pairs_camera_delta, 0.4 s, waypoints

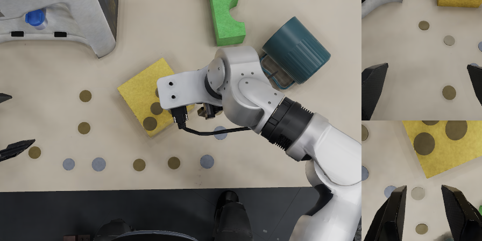R 33 -32 792, -24 21 95, -19 -97 16, 35. L -273 -1 786, 68 -25 69, 52 83 -21, 85. Camera 852, 0 -16 -99

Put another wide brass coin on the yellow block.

R: position x=+34 y=+4 z=+39 rotation rx=-0.4 ry=+1.1 rz=+8.1 grip=+1 | L: position x=+0 y=+0 z=+0
